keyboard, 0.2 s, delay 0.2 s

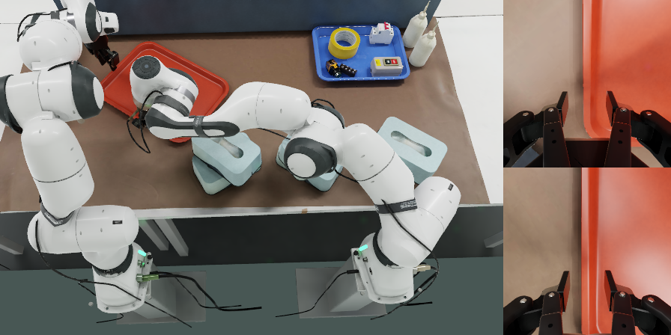R -340 1113 706, -23 96 16, 54 -1 84, 41. L -513 1116 941, 0 100 0, 84 0 -54, 48. Camera 1175, 0 90 43, 100 0 0

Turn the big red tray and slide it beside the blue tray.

R> f11 L> f11
